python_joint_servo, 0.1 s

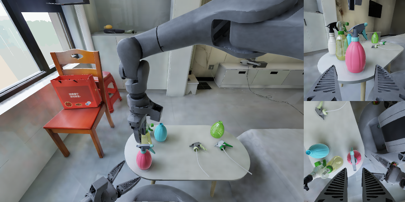R joints 62 4 -116 -77 -62 71 -1, 418 79 251, 0 0 -100, -95 32 0, 44. L joints 92 19 -4 -94 -10 -25 -37, 348 138 67, 74 -62 -26, -65 -76 0, 113. Base. Camera 40 23 735, 81 1 -58, 0 -100 -1
right.servo_j([1.080, 0.069, -2.017, -1.345, -1.089, 1.233, -0.020])
right.gripper.move(0.044)
left.servo_j([1.600, 0.336, -0.064, -1.635, -0.166, -0.441, -0.644])
left.gripper.move(0.113)
base.move(0.000, 0.000, 0.000)

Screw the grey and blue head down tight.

finish()
